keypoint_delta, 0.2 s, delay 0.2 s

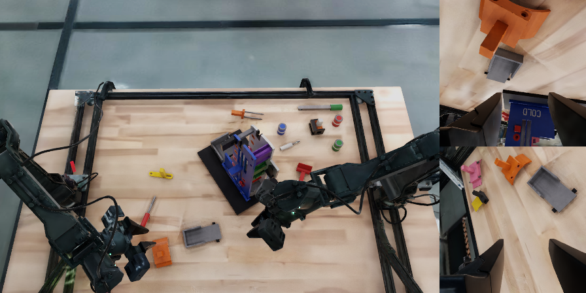R 74 870 193, -71 66 -25, 31 61 73, 36. L -193 927 183, 61 75 26, -53 15 83, 37. Camera 1041, -1 90 43, 100 1 0

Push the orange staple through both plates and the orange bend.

R479509493495488492487491504 L504487512487511493499503491
